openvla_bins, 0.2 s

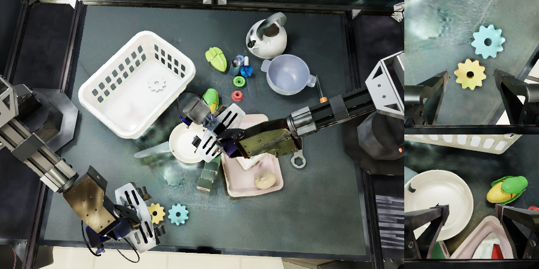R 10 -19 836, -36 -19 91, 61 -79 8, 64. L -117 194 785, 23 20 95, 44 85 -28, 62. Camera 848, 0 -31 -95

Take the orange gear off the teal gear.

128 128 128 128 128 128 253 127 128 128 128 128 128 255
